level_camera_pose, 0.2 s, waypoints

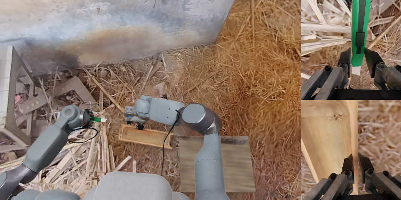R -52 1450 372, -13 99 -9, 9 11 99, 11. L -288 1344 391, 9 97 24, 5 -24 97, 24. Camera 1553, 1 94 35, 100 -1 0
R487863343487599491509511599011 L428836348509597524505476597024

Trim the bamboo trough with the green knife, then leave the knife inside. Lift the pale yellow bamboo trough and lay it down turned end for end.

R486865342487599491509511599000 L428836348508597524505475597000
